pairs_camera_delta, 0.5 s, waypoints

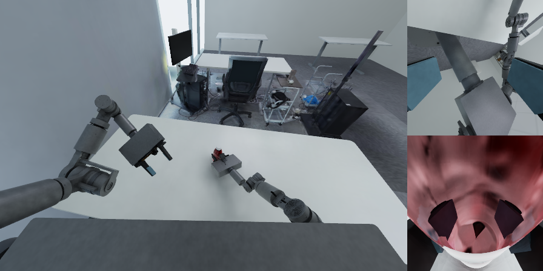R 84 124 879, -43 -44 79, 90 -31 31, 47. L -168 115 540, 66 75 -2, 75 -66 -6, 82. Base. Camera 761, 1 -70 -71

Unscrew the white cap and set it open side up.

R: position x=-1 y=+0 z=+0 grip=-6 | L: position x=+0 y=+0 z=+0 rotation rx=+0.0 ry=+0.1 rz=+0.0 | base forward=+0 left=+0 turn_left=+0.0
